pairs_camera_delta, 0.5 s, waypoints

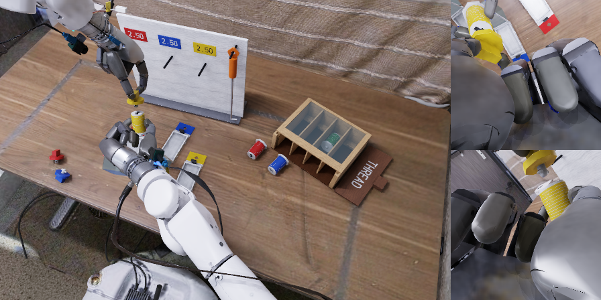R -212 -71 869, 15 -77 62, 99 8 -13, 29, tips -14 -148 235, -11 -183 235, 4 -138 136, 28 -137 128, 37 -151 114. L -215 -132 839, -6 91 41, 12 -40 91, 24, tips -53 151 220, -52 183 221, -24 140 125, -1 144 121, 16 150 113. Camera 901, 0 -55 -84

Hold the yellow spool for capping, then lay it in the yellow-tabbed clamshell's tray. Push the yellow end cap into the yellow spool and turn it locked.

R: position x=+0 y=-1 z=+0 rotation rx=+0.2 ry=+0.2 rz=-0.1 grip=-29 thumb thumb_x=+0 thumb_y=+0 thumb_z=+0 index index_x=+0 index_y=+0 index_z=+0 | L: position x=+1 y=+3 z=+1 rotation rx=-0.4 ry=-0.1 rz=+0.0 grip=-24 thumb thumb_x=+0 thumb_y=+0 thumb_z=+0 little little_x=+0 little_y=+0 little_z=+0
